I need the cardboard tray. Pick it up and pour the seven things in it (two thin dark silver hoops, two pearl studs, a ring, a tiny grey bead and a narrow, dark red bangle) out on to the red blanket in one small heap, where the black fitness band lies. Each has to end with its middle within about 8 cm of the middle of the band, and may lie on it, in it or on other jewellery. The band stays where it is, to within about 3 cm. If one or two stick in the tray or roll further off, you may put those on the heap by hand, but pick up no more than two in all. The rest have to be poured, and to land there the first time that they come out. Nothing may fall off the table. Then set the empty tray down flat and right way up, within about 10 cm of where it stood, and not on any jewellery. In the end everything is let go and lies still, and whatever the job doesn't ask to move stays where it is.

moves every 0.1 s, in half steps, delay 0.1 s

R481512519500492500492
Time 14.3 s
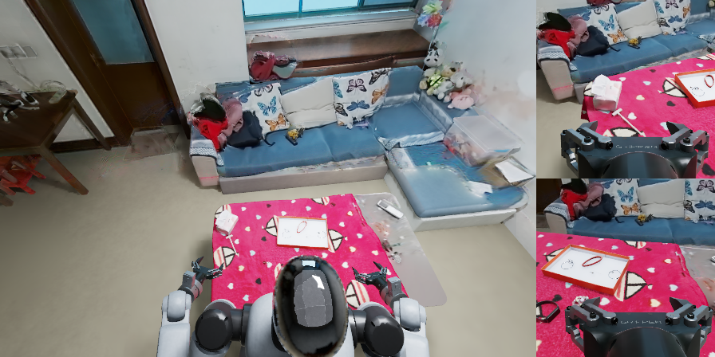C551 R598785350484558580598499520102e590744204 L427786358526556579596496471102e425736208

R461526538500484500492
R467522535500486500493
R467524535500486502490e561506531
R460530540500482500491e573506542
R452536544500478500494
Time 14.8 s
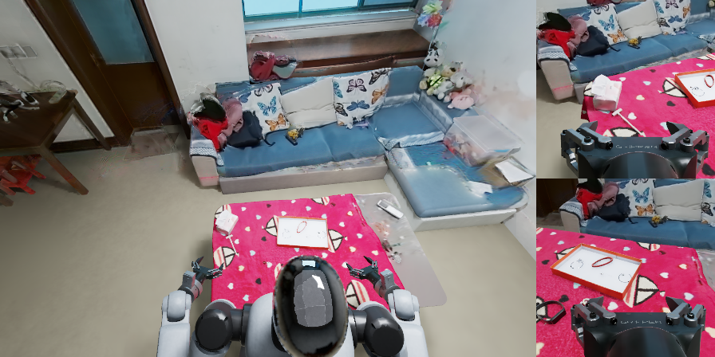C551 R590790357475558577595500531091e600747211 L427786358526556579596496471102e425736208

R452534546500476500490
R452536546498476500492
R454534547500476500494
R452534546500476502490e562512574
R452538546500476500491e560508580
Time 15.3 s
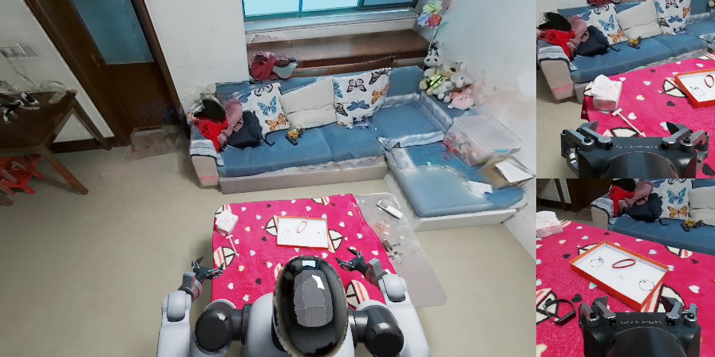C551 R578798368459558571587500550079e615752227 L427786358526556579596496471102e425736208

R454538543500474500493
R454538543500472500490
R456540543500472500492
R461534538498476500494
R461536538498474500490
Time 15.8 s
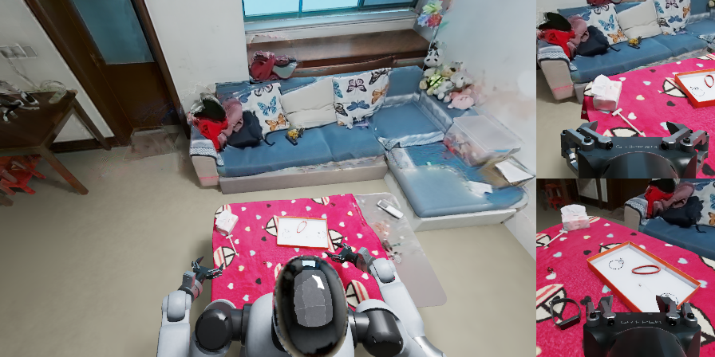C551 R566807378444557559573501569065e625756247 L427786358526556579596496471102e425736208

R456538541500470500491
R468532531500478498493
R468534531500476500490
R456540531500466502492
R476528526500478500494
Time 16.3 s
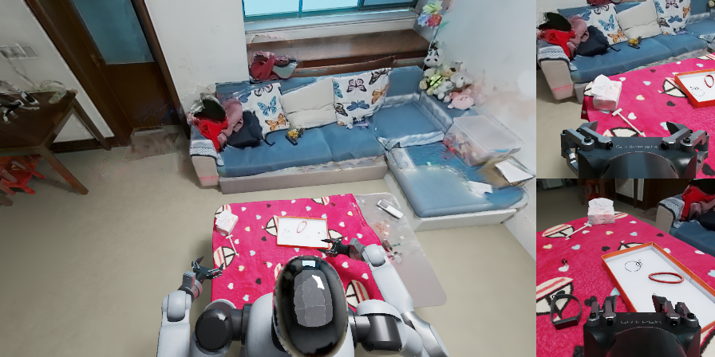C551 R556815384430557543553501585052e626760267 L427786358526556579596496471102e425736208

R479526521500480498490
R472530516500474500491
R475524520498478502494
R484522516498480500500
R483522511500480498500
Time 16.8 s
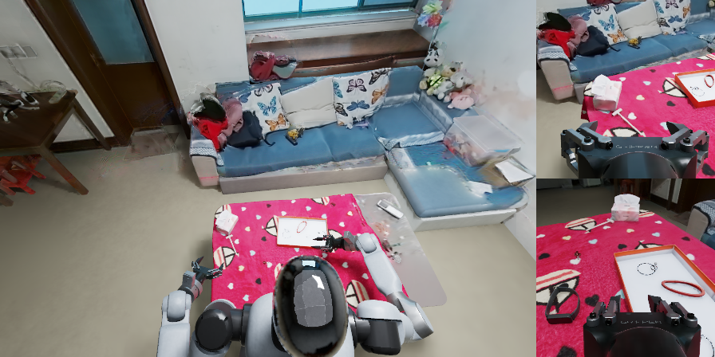C551 R550821388422557528535501594041e623763284 L427786358526556579596496471102e425736208

R483520511500482500500
R485516506500486500500
R493510507500492500500
R492508503500492500500
R494510501500490500500
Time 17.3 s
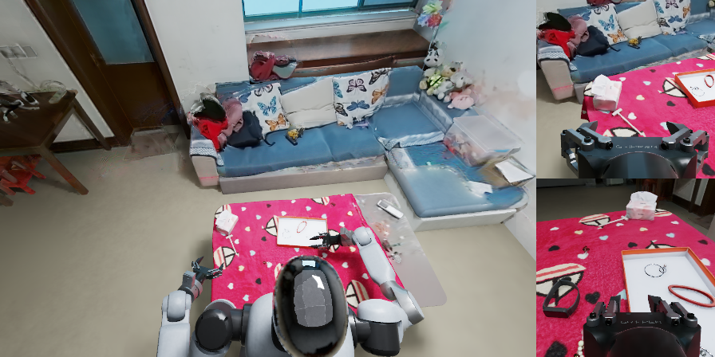C551 R547825390420557518523501597041e620763294 L427786358526556579596496471102e425736208

R492512501500488500500e501488534
R492512503500488500500e503486536
R494512503500490498500
R496508501498494500500
R496504499
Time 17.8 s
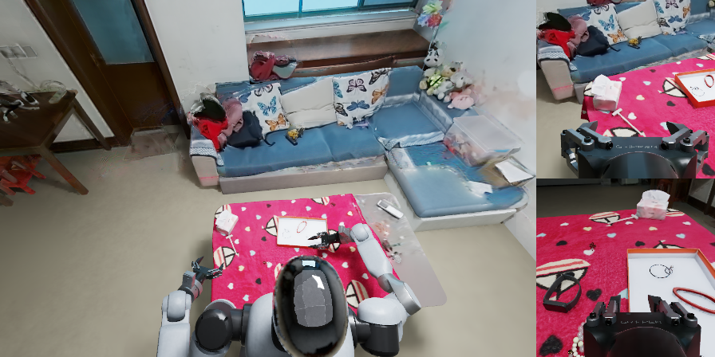C551 R546827390418557511514501599041e619761301 L427786358526556579596496471102e425736208

hold
hold
hold
R486512498
R475526498
R471540494500498498500
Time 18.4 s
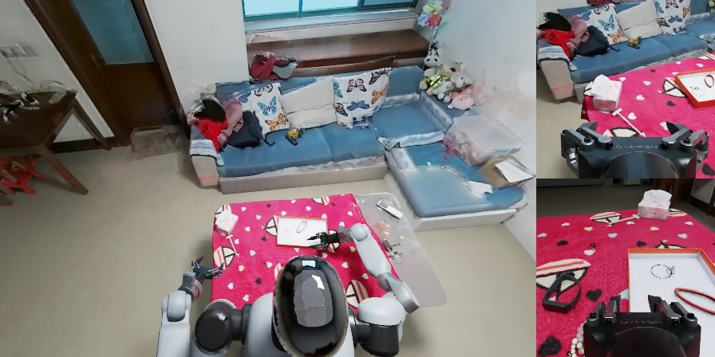C551 R544828390418556510513501599041e618762302 L427786358526556579596496471102e425736208

R475544494
R481536497500500500495
R488528498500500500495e495500509
R496522499500500498490e501494510
R500514498500500498493
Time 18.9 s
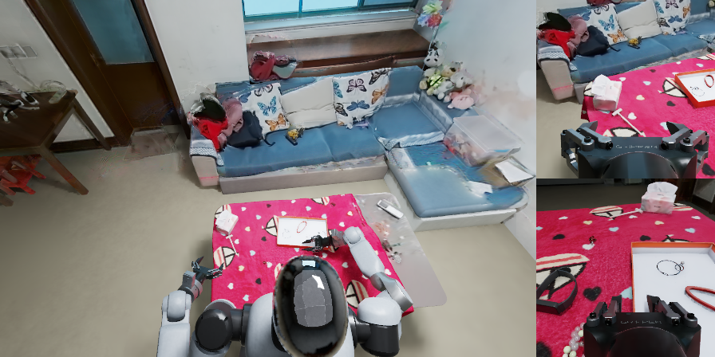C551 R539837389418556509512501599036e614764303 L427786358526556579596496471102e425736208

R502506502500500500465
R502504502500500500468
R500502500500500500479
hold
hold
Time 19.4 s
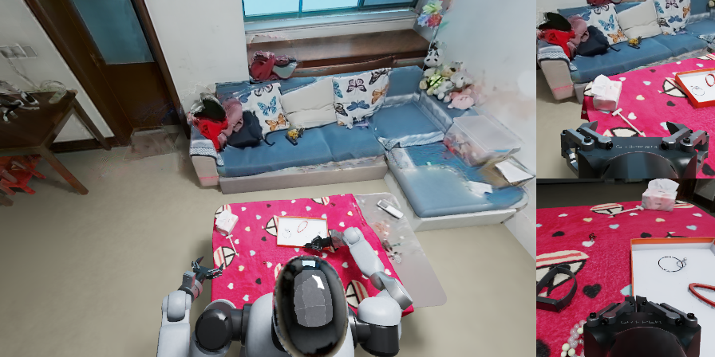C551 R539838389418557509512501599003e614763304 L427786358526556579596496471102e425736208

hold
R500486500
R500472500
R500450502
R501436504
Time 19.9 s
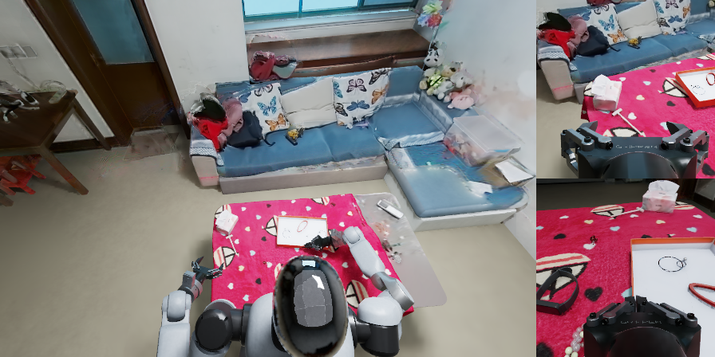C551 R539835389418557509512502599003e615763303 L427786358526556579596496471102e425736208

R501454504
R500480502
hold
hold
R502498502
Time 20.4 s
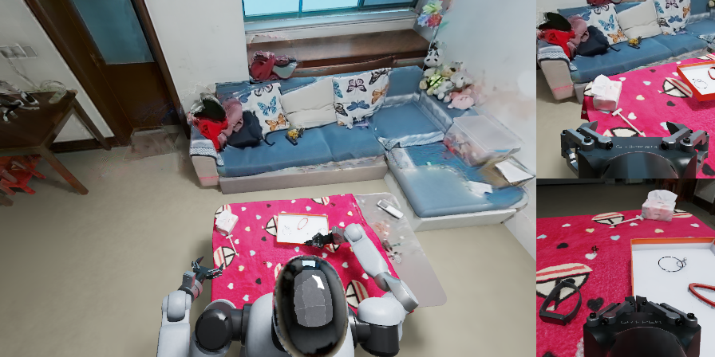C551 R538828389418557509512501599003e618761302 L427786358526556579596496471102e425736208

R502498502
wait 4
R510478497498498486498
R517454493498496472498
R518436495503492465498
R513440492503490467498
R514448486501490467498
R516450485503490465498e535446531
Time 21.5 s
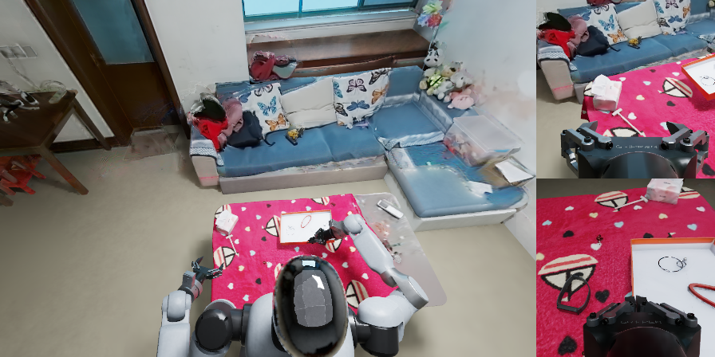C551 R544818387435575505509501600003e625754304 L427786358526556579596496471102e425736208

R518458485504488471498e535444531
R524468484504488475498
R530482481501488482498
R526486482502486488498
R530492485503486491498e525460504
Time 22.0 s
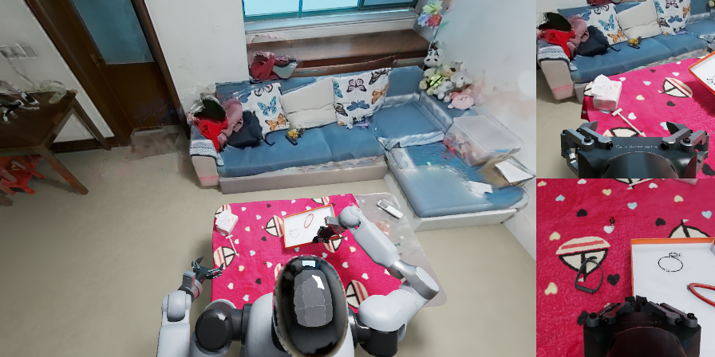C551 R550810383451587501500499600003e632744309 L427786358526556579596496471102e425736208

R530494485503488493498e529456504
R534496487505488493498
R530496485503486493498
R526496486503486493498
R525496488505488493498e520466499
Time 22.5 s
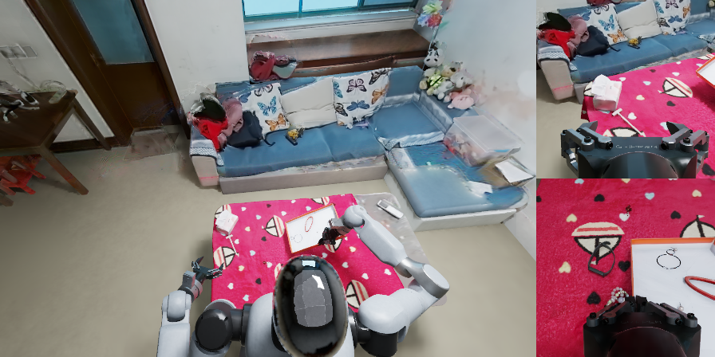C551 R558809379456590498488497599003e637737308 L427786358526556579596496471102e425736208

R520498487507488493498e524462496
R521496489509488493498
R515496490511488494498
R513494490515488494498
R508496489519488495498e524472474
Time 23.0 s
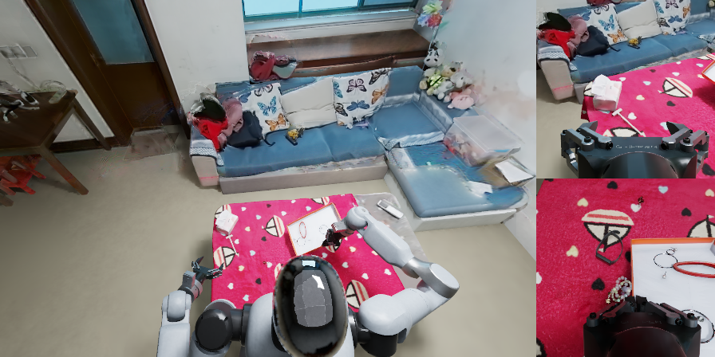C551 R563808376461592501478490597003e642730306 L427786358526556579596496471102e425736208

R504498485524486496498e528470468
R506500483528484498498
R504502483533484501498
R503508481531484503498
R504508483529486504498
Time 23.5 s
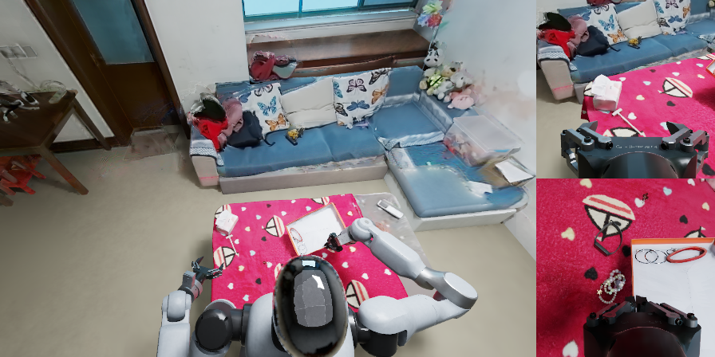C551 R564807375460590519467466588003e648724296 L427786358526556579596496471102e425736208

R502512486529486506498
R502514484529486506498
R503516481527488506498
R502516484527488506498
R504516483525490504498
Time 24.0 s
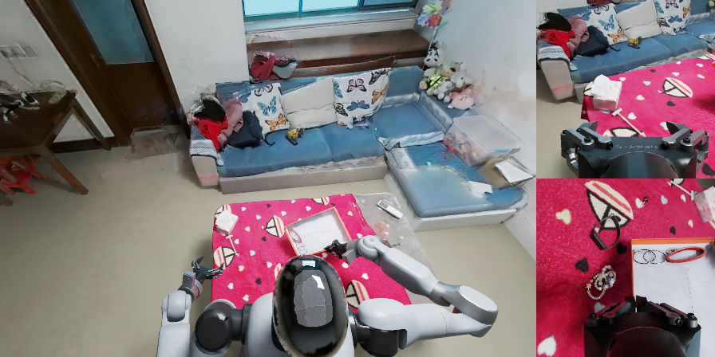C551 R565810374452579538460442571003e653717283 L427786358526556579596496471102e425736208

R501516482521492505498
R502512484517494504498
R502512486516494502498
R500510488518494501498
R498512486516494502498
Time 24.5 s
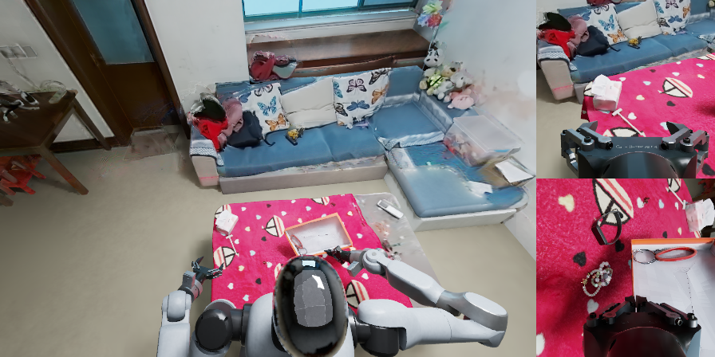C551 R566812373447569549458428555003e654713277 L427786358526556579596496471102e425736208

R498510488508498501498
R501506494
hold
hold
hold
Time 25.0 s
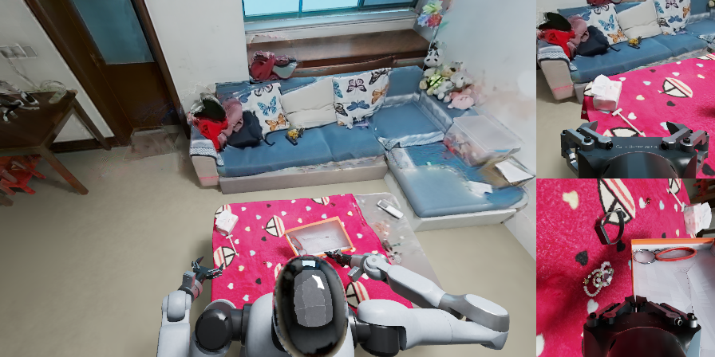C551 R566813372446566552458425551003e654712276 L427786358526556579596496471102e425736208

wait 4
R494500501511492494498
R486498500525484488498
R479498495527484488498
R478500491525484490498
R480500491523484491498
R485504492523486493498
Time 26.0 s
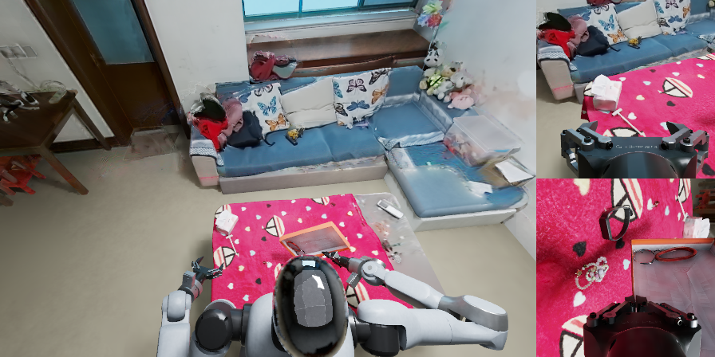C551 R563813372445560558445421528003e654713276 L427786358526556579596496471102e425736208

R485502492523486494498
R488508490521486495498
R491506493519488495498
R493506493518490497498
R493502493520488497498
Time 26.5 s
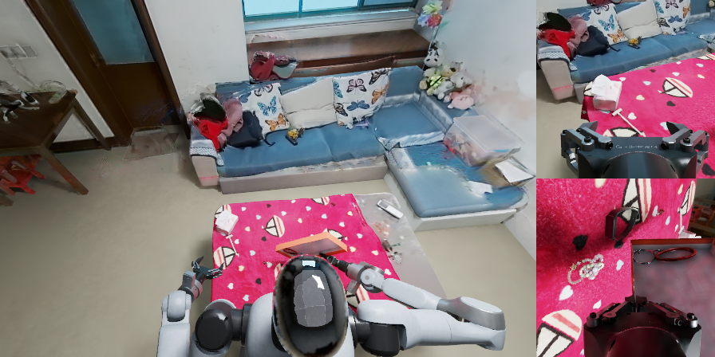C551 R559812372440550563439421504003e654714275 L427786358526556579596496471102e425736208

R495502491520488497498
R495500491520490497498
R494502489520492497498
R494502487520492497498
R496502486520490497498
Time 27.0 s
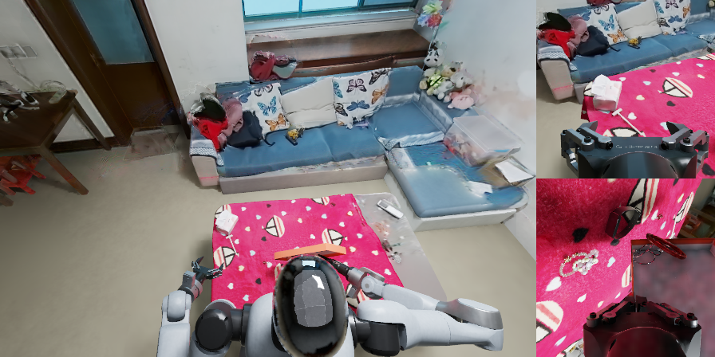C551 R557811370435539565437424482003e653716275 L427786358526556579596496471102e425736208

R498500486522490497498
R500502486522492499498
R499504482522492501498
R501504482524490500498e492526487
R504504483524492500498e492528485
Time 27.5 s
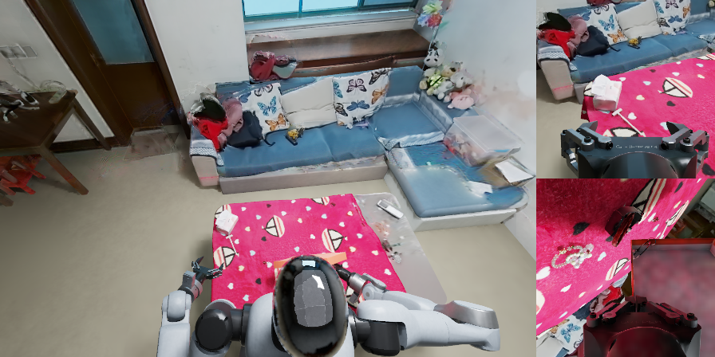C551 R556809367429525565439431461003e653719275 L427786358526556579596496471102e425736208

R506500489525494502498
R504496487525494502498
R506494489522494501498
R506488489518494501498
R507484493519494503498e493516483
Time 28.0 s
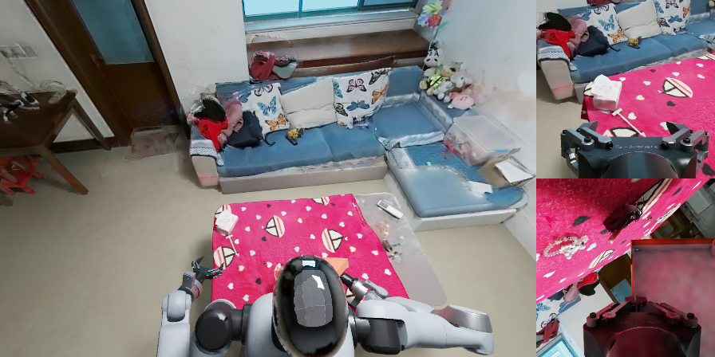C551 R556807363424510564444440442003e651724273 L427786358526556579596496471102e425736208

R505474493517496504498e494512477
R507468495514498502498
R506476497508500501498
R505492503
hold
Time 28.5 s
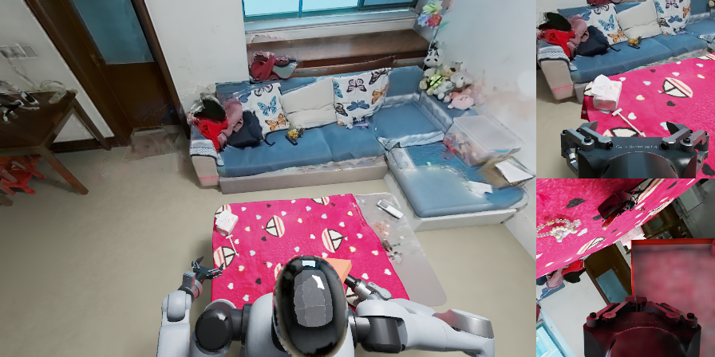C551 R557801361421501562447446434003e651725270 L427786358526556579596496471102e425736208

R501500504
R501500504
R501498504
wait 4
R499500506488502504498
R496502511479504507498
R492500517473506510498
